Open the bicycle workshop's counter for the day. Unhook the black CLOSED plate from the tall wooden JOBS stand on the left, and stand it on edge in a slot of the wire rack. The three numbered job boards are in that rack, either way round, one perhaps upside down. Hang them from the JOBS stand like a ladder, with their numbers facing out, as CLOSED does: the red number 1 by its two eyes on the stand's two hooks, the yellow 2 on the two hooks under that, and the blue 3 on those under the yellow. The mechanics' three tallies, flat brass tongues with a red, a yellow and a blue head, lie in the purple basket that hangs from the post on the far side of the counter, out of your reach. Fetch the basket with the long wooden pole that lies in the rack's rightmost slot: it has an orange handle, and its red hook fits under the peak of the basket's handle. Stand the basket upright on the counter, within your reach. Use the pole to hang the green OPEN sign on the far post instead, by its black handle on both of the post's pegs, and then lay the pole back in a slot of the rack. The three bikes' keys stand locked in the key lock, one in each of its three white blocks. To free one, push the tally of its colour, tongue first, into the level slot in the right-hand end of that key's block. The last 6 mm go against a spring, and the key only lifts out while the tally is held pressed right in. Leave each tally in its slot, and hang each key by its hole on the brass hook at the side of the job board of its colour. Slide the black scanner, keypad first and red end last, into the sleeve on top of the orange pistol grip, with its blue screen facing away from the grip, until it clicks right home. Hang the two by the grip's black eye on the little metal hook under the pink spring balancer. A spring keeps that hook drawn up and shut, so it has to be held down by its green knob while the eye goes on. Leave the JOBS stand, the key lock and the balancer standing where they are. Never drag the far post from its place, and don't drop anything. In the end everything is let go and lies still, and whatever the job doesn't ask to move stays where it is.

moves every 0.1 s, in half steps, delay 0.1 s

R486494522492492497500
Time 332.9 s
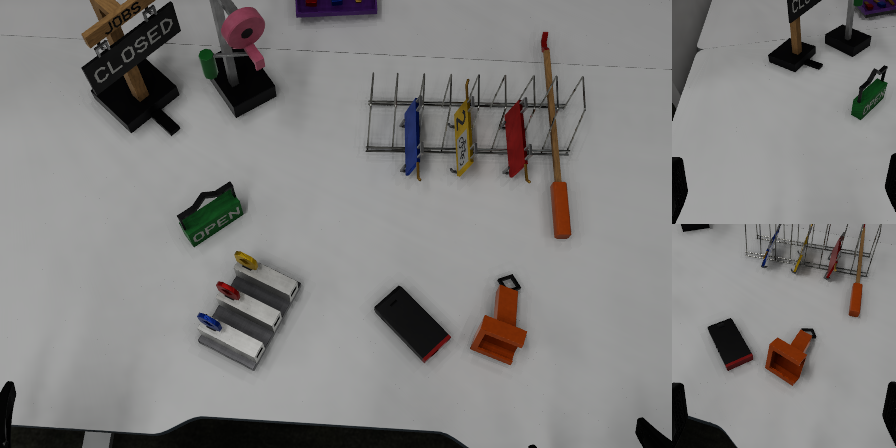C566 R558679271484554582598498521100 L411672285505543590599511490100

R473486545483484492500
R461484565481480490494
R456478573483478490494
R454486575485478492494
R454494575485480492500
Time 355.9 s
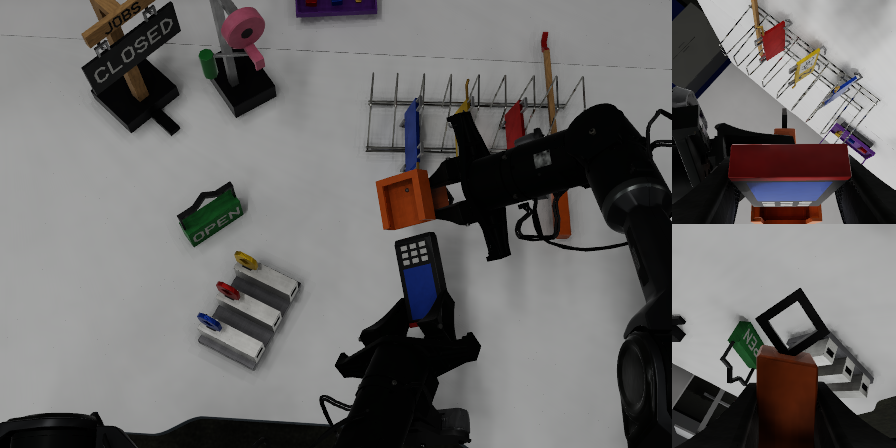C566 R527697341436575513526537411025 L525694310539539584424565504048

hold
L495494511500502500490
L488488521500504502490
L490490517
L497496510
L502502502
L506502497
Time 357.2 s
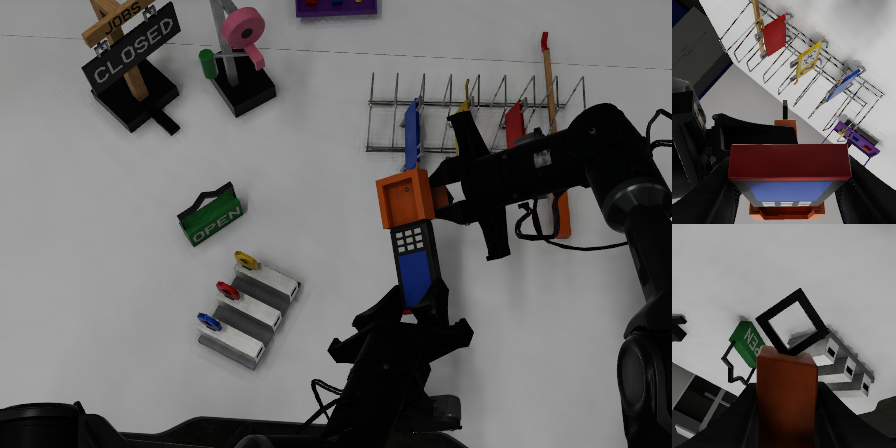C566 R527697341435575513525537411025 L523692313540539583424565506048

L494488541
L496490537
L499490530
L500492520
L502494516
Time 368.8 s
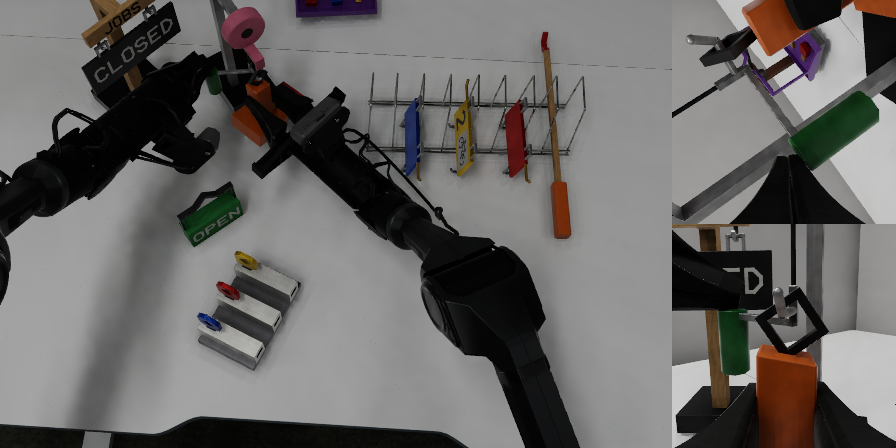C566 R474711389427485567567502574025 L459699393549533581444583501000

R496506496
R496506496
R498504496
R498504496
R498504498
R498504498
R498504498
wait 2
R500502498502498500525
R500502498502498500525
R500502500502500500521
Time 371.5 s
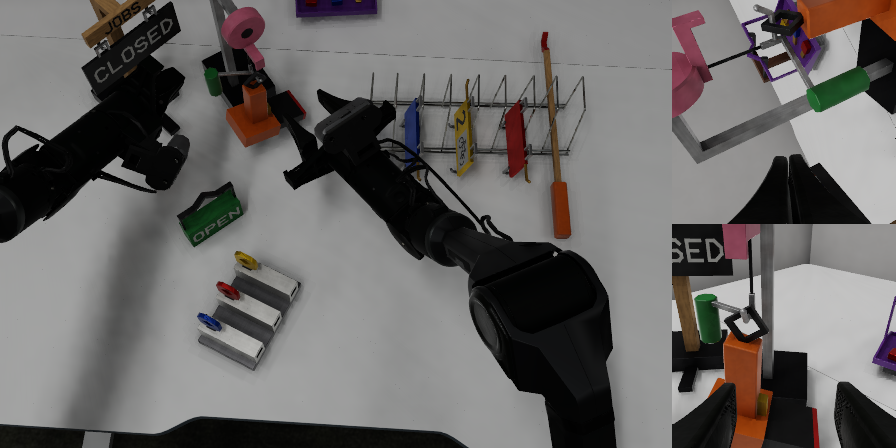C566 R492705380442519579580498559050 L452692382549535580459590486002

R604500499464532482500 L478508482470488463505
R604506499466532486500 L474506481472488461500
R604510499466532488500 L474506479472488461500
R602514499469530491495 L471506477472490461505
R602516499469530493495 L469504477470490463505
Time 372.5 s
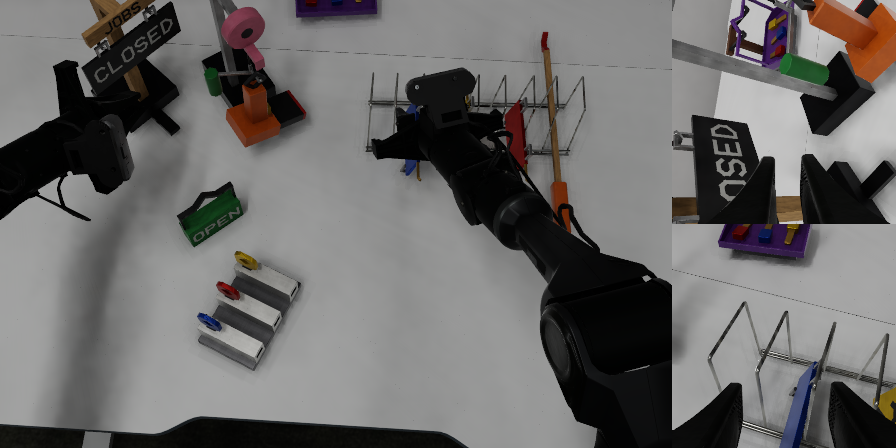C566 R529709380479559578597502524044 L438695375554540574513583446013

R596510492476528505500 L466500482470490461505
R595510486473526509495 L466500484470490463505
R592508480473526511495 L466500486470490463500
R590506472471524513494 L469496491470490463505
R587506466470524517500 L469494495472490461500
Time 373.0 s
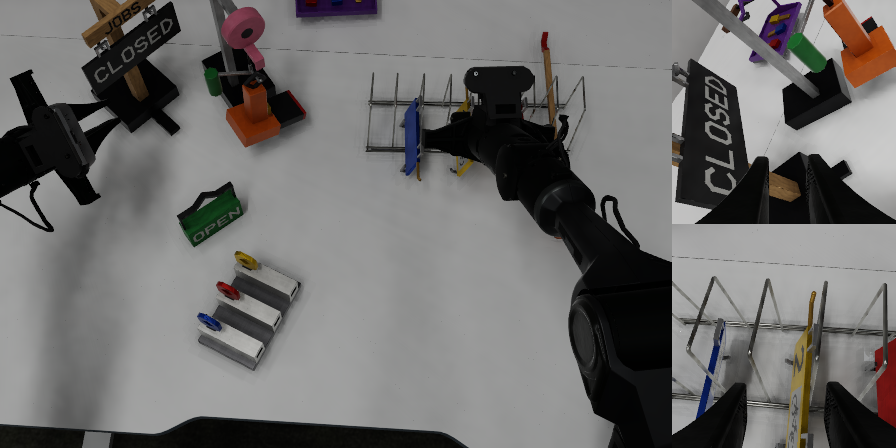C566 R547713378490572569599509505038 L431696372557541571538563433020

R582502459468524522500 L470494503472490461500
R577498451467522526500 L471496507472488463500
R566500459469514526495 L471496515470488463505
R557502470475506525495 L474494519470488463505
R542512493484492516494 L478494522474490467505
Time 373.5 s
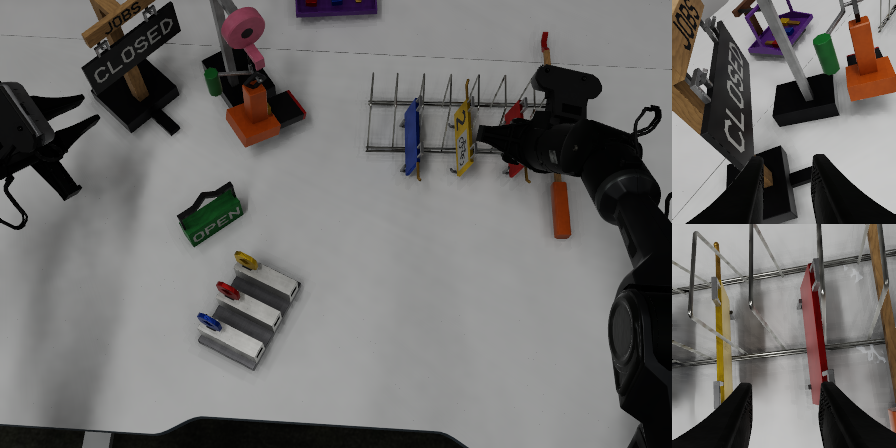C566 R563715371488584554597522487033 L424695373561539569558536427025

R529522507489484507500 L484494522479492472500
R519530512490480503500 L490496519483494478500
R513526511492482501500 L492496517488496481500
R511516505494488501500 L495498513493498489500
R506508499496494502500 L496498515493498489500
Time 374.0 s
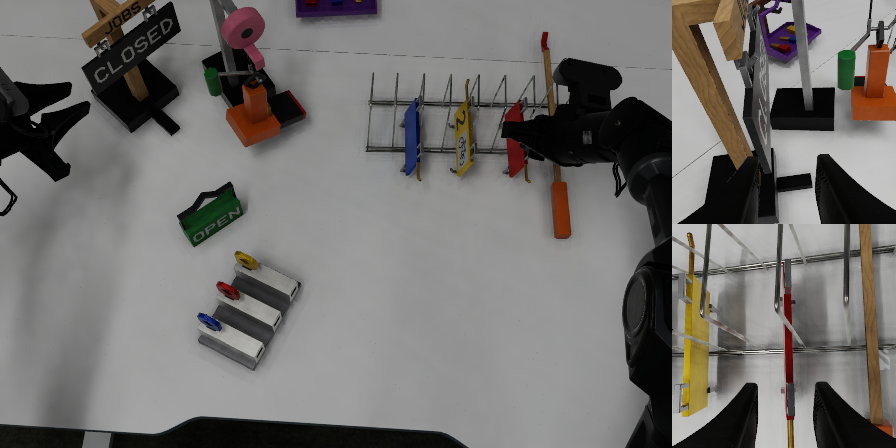C566 R568718373480586547597526495028 L421694376564537567567515428028

R504504496 L496498517493498489500
R504502496 L494496519491496487500
R504502496 L494496519491496487500
R504502496 L494496521491496487500
R504502496 L496498517493496489500
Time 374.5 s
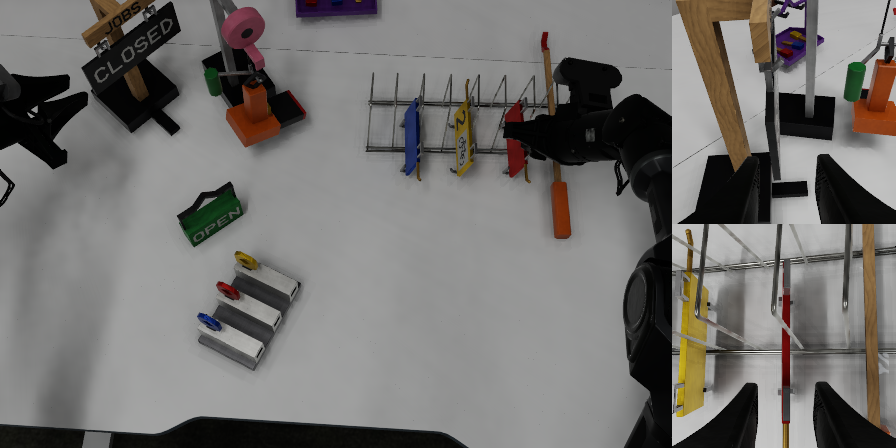C566 R569719374478586546596526497028 L421693379565536567570505429028

L495498511495498492500
L497498506
L499498506
L498498504
L498500504
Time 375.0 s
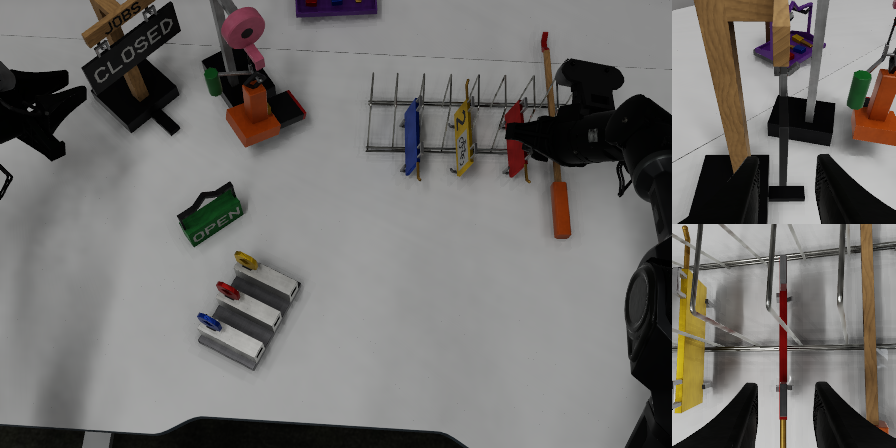C566 R569719373478586545596527496028 L420693380566536566571499430028

hold
hold
hold
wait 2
R491522513 L516506514
R483544526 L529514527
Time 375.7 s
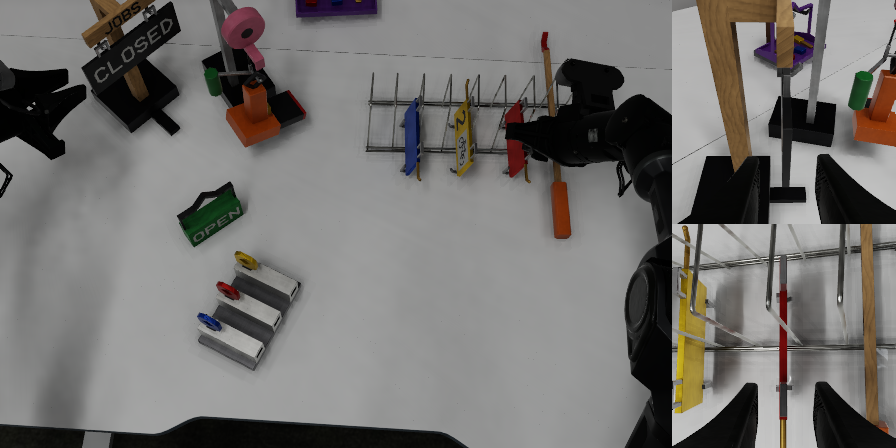C566 R569719373478586545596527496028 L420693381566535566571499430028

R480560534500500500492 L538520538
R478562537502500500492 L543522544
R481538526504498500495 L528514531
R488514517 L514506519
R493498511 L503500510
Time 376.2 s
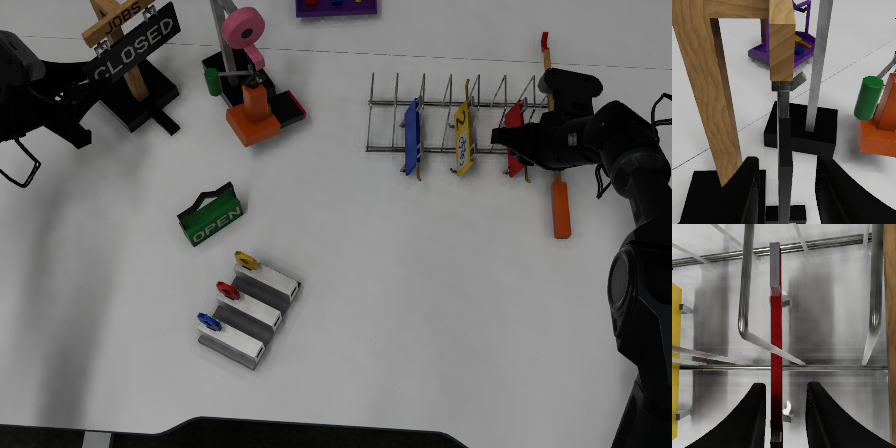C566 R567730377477587544596528496020 L427697386567536565570499429028

R495492511 L501498508
R495494509504500498480 L501498506502498502471
R495494507502500498480 L501500506502498502471
R496496504502500500493 L500500504502498502484
R506498503
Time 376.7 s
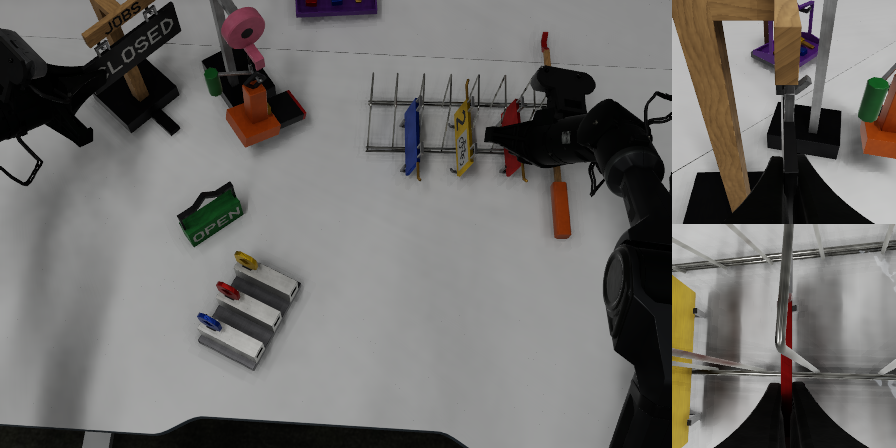C566 R565730378476586544596528498005 L426697387566536566571500429005

R506498503 L502500502500500500495
R504498504 L502500500498500500495
R496482500501502488496 L502494498
R486466498500502478496 L504488496
R483458490501502476496 L509486489
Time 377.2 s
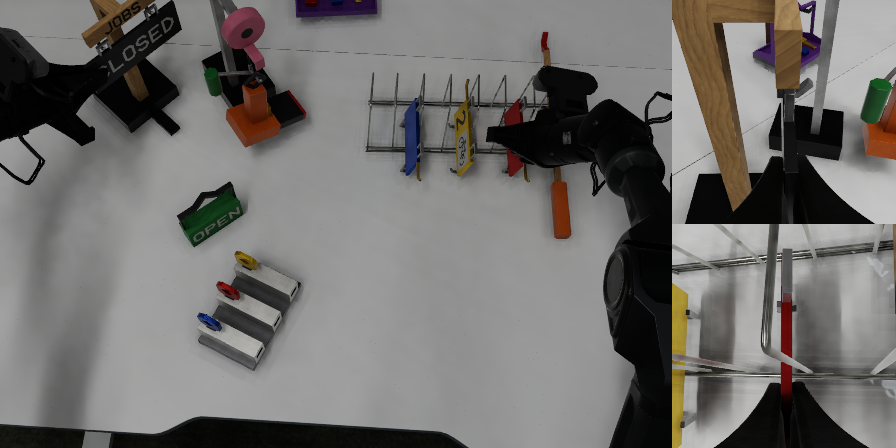C566 R566730378479587544597525496005 L427697388566536566571500430005

R478454482502500478496 L512484485
R484460462503498488496 L510488485
R488468441499498494496 L507492487
R490470429 L503496492
R490468427 L501496494
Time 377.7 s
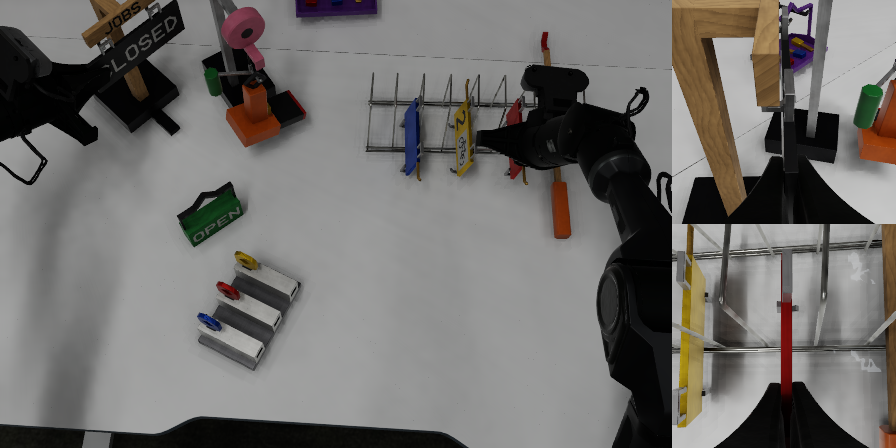C566 R564722372489589544599514496005 L428695387565536566571501430005

R485466435502504500496 L501496494
R478464442502510502496 L503496492
R463466460505522506496 L514496478
R455468471505528508496 L525498467
R466480484505520506496 L515504454500496498495
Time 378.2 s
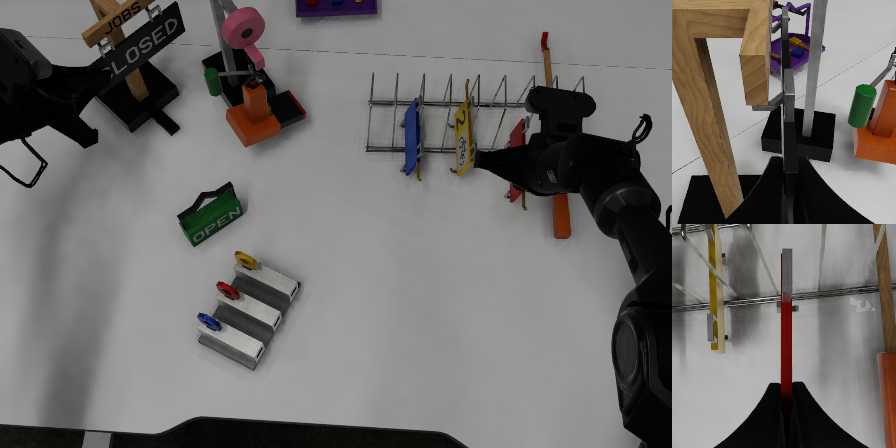C566 R560716361491588546598516488005 L429695385566537566571500430005

R481488490502510502496 L500508446502492498495
R493496493 L489516437502486496495
R497498492 L486520431502484496495
R497498492 L498520430502482496495
R495498492 L514518430502480496495
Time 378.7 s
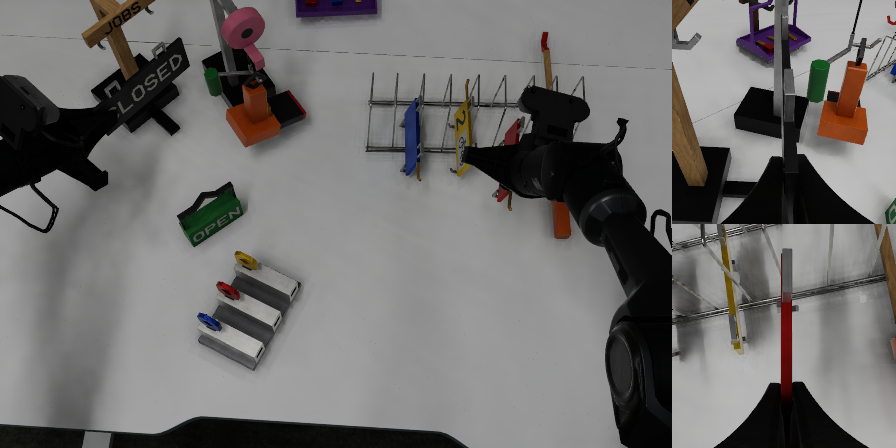C566 R557714360494588548596518481005 L431698371562536569575496434005

R496498496 L531514436502480496495
R496498498 L546514443502482496495
L555512452502482496495
L560510457502482496495
L567508465502482496495
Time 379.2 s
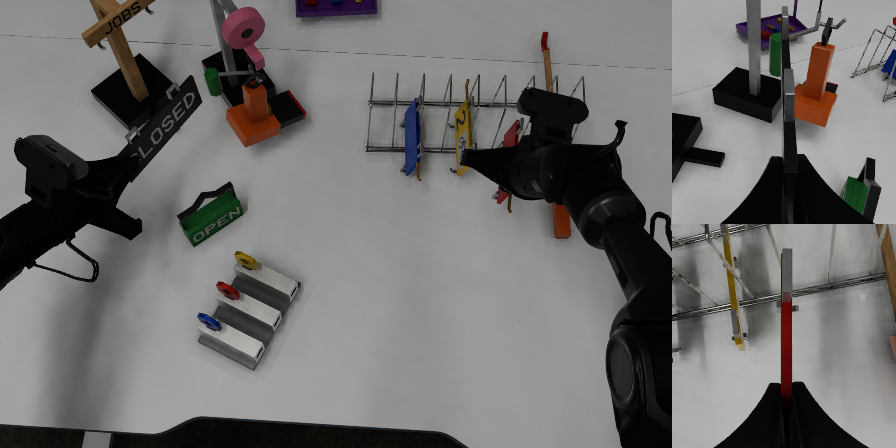C566 R557714360494588548597517482005 L440702357554536576583493444005

L569506470502482496495
L572506476502482496495
L570506480502482496495
L573506484502484496495
L573510486502484498495
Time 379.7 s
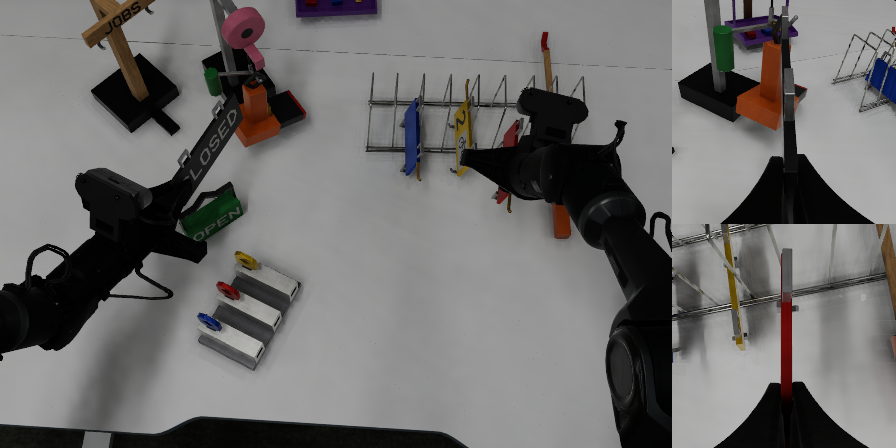C566 R557714360494588548597517482005 L456703350547534581588490453005

L573512488500484498495
L578506496502484498495
L581500501504484496495
L581502501504484496495
L581504501502484496495
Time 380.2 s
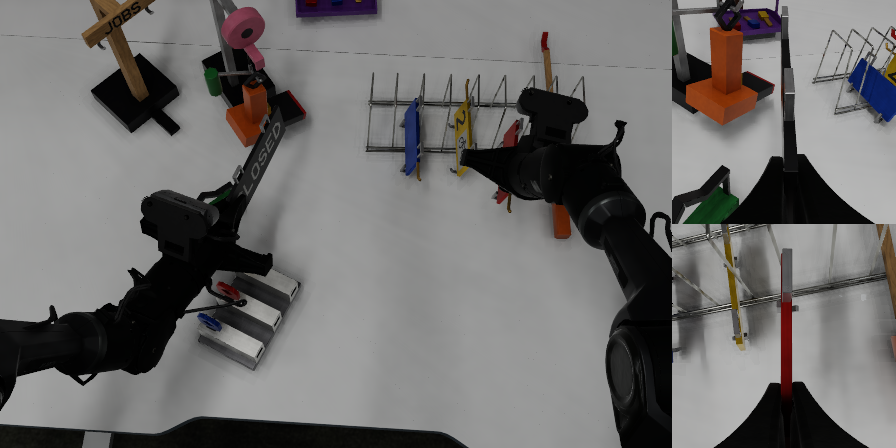C566 R557714360494588548597517482005 L472706346540536585592488462005

L581504503504484498495
L583506505504484498495
L583508505504484498495
L581508507504484498495
L579508509504484498495
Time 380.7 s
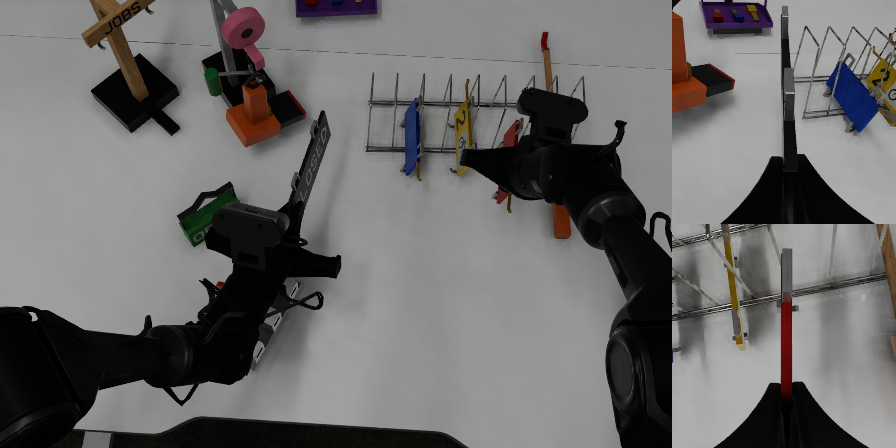C566 R557714360494588548597517482005 L490709346532536588595485472005

L580512511504484498495
L578514512502482498495
L551510508504488500495
L543512509504488500495
L540514512504486500495
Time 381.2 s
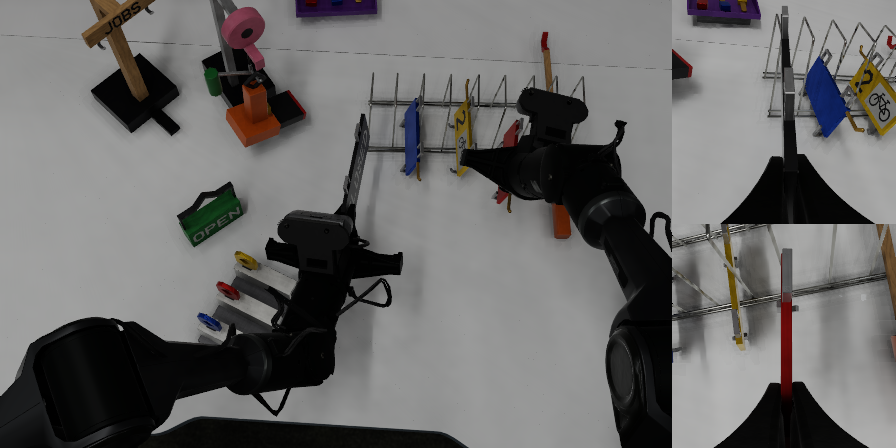C566 R557714360494588548597517482005 L505713346524536590597483481005

L544514513504486500495
L529508509504490500495
L521508510504492502495
L517510512504492502495
L517510512504492502495
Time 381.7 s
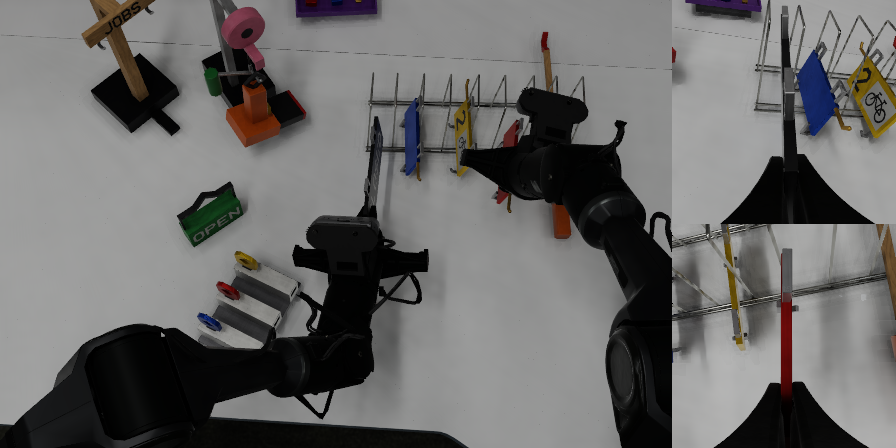C566 R557714360494588548597517482005 L512717347518536591597481488005

L515510510504492500495
L513508509504494500495
L513506509504494502495
L513506509504494502495
L511504509504494502495
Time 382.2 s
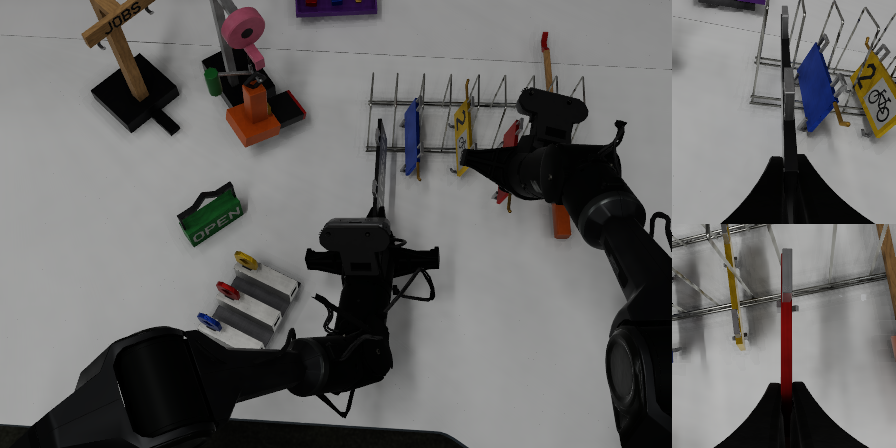C566 R557714360494588548597517482005 L515720348515537592598479493005

L507500507504496502495
L503498506
L503496506504498504495
L503494506506500503495
L501494506506500503495
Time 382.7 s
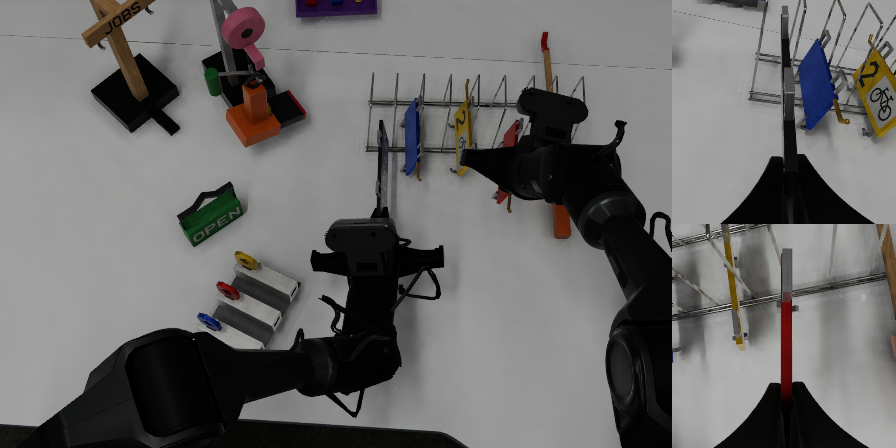C566 R557714360494588548597517482005 L516722349513537592598479495005

L500494504
L502494504
L504494504
L504496502
L502496502
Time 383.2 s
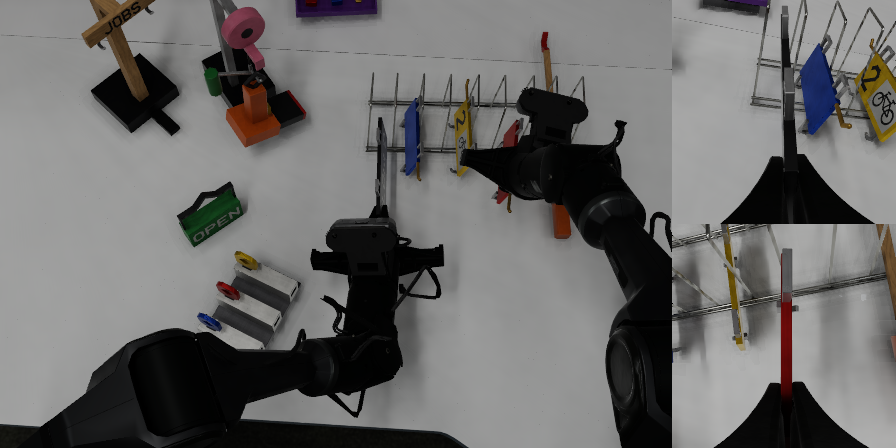C566 R557714360494588548597517482005 L515721349512535593598480495005

L500498500
hold
hold
L501506526
L500512554
L502518574
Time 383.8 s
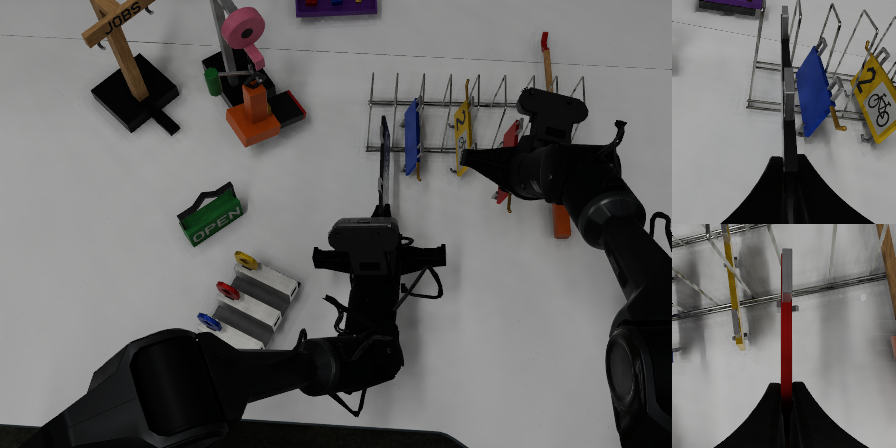C566 R557714360494588548597517482005 L516721350513534593598481494005

L499522585498498500495
L501522582
L503522580498500502495
L504522576
L506522576
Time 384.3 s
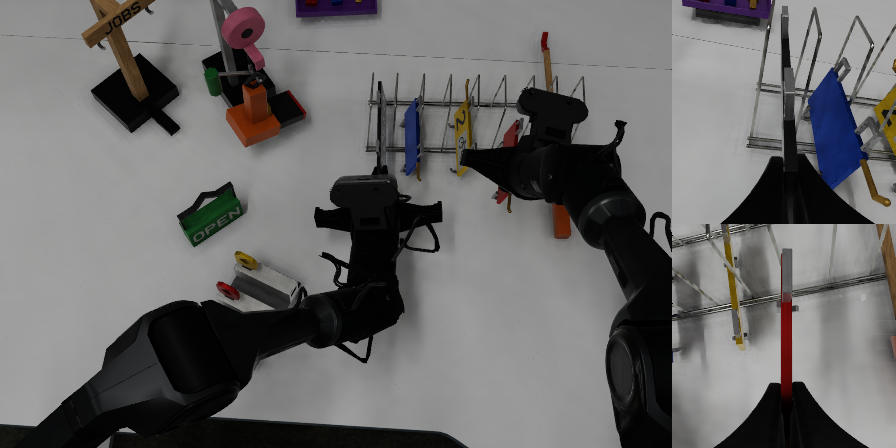C566 R557714360494588548597517482005 L516725367511534594598481495005

L503522564
L499524550
L491528529
L488530515
L493522507
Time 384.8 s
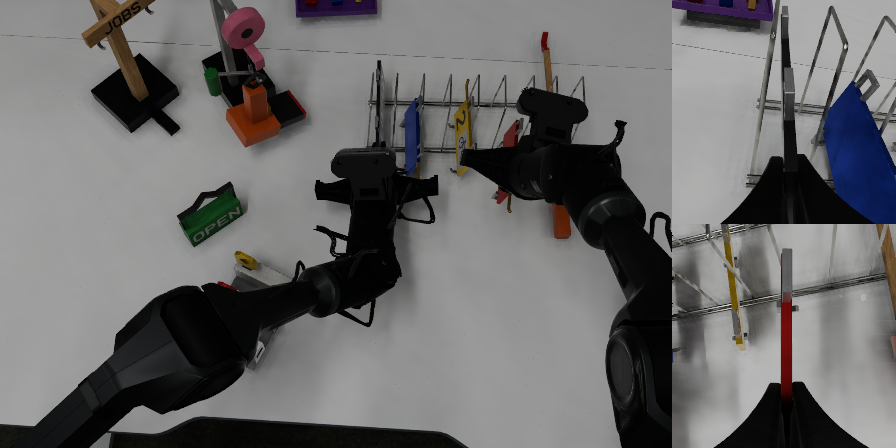C566 R557714360494588548597517482005 L516729377511534594598483495005

L496514502
L496510502
L496508502
L496510500
L496510502
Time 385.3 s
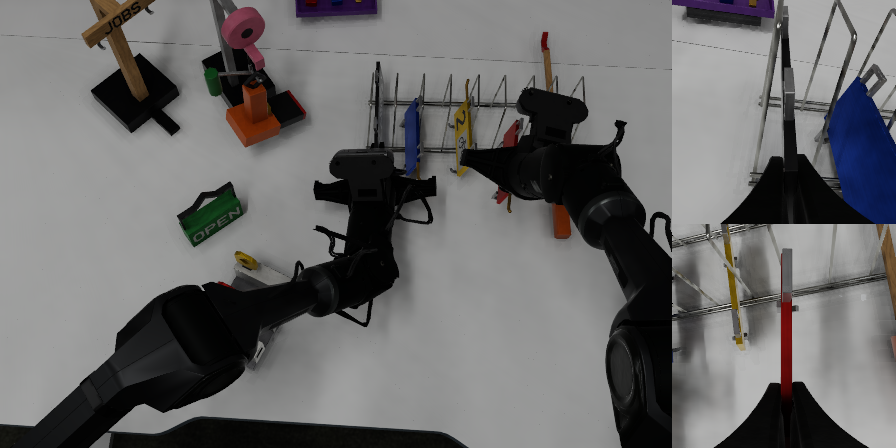C566 R557714360494588548597517482005 L516730378511534594598482494005

L498508500498500498517
L498504500500500500517
L496502500500500500513
L498504500
hold
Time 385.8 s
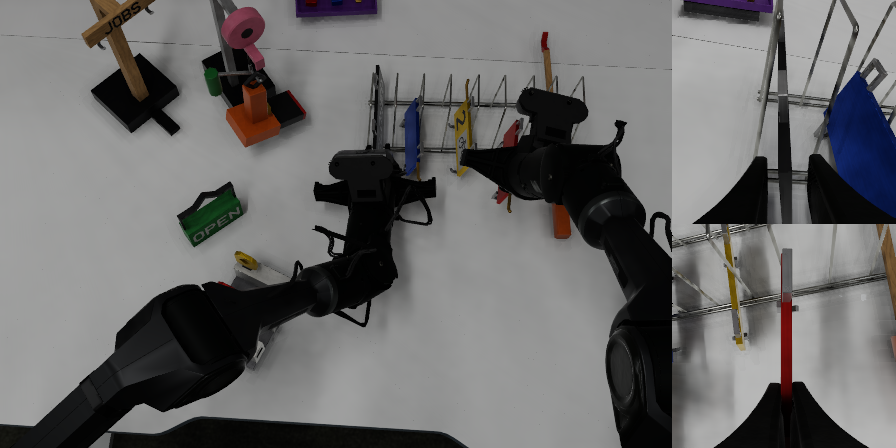C566 R557714360494588548597517482005 L516731378512534593598482494020

hold
hold
L499490472
L498482444
L494472426502500502505
L499460418506502501505
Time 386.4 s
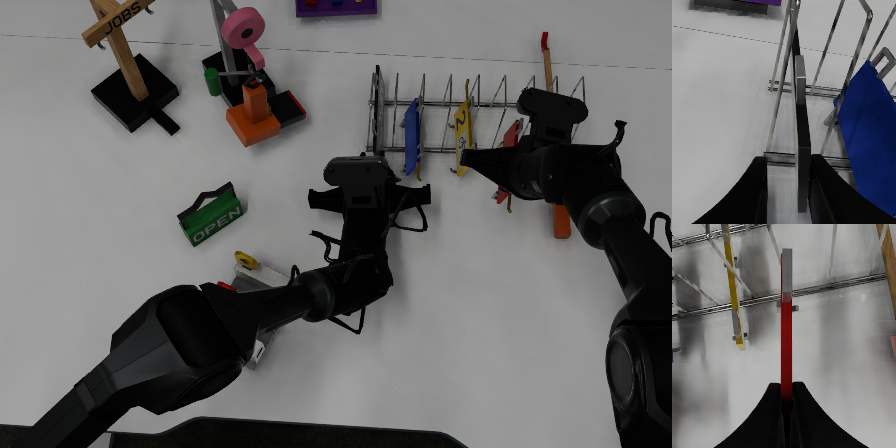C566 R557714360494588548597517482005 L514731373511536593598483495021

L504450425513510511500
L505446435520516520500
R488480497505510508496 L506444445527522527500
R475462497511520513496 L506444447530524531500
R454450505514524517496 L508444449530524531505
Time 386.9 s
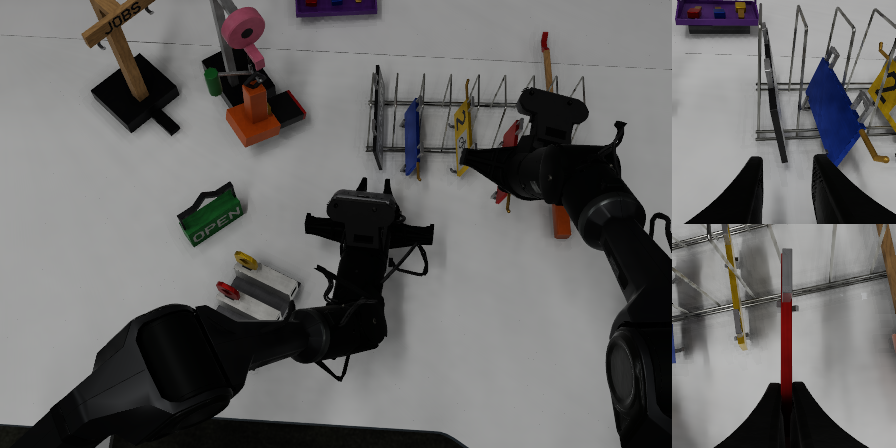C566 R556712359493587549596519479005 L514723360517529594599495484025

R441448516516524518496 L510444449530524531505
R428460520514522515496 L510444447530526533500
R422468523511520513496 L510444447530526533500
R446474520509512509496 L508458463522518522500
R450484518507508507496 L508460467520514520500
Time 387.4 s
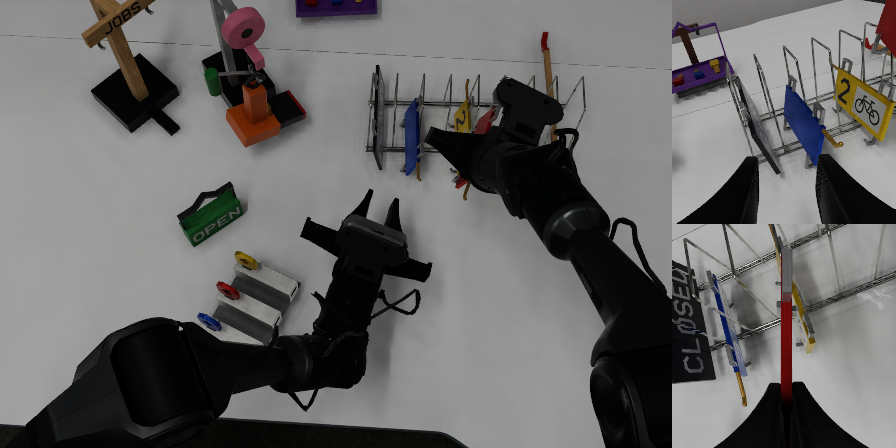C566 R543705361493582556589530467005 L516714350529518594592520468029

R451494513505506506496 L504462467520514518500
R451498513505508506496 L504464465520514520500
R463500510504506504496 L505470473516510514500
R471502509 L504480485509506507500
R475502511 L503486492506502501500
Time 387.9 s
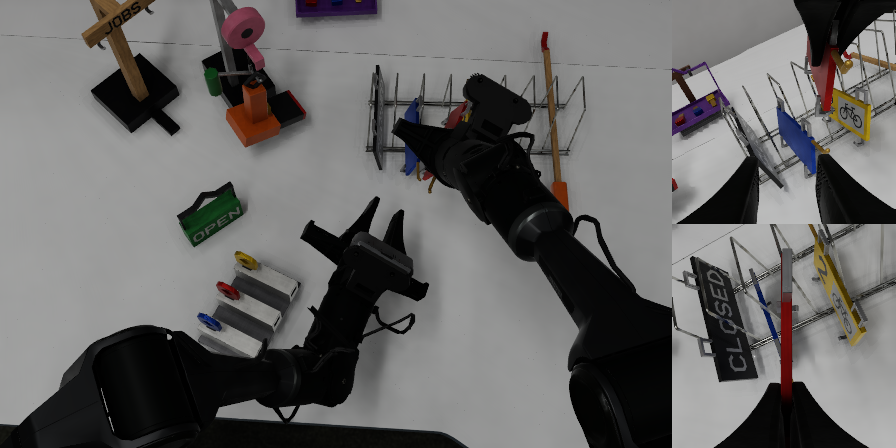C566 R534704362493580559587534463005 L516709345536512593586534462029

R475502511502502502496 L502488496
R477502509 L500490496
R479504508 L500490496
R481504508502502500496 L502492496
R481504506 L502494496
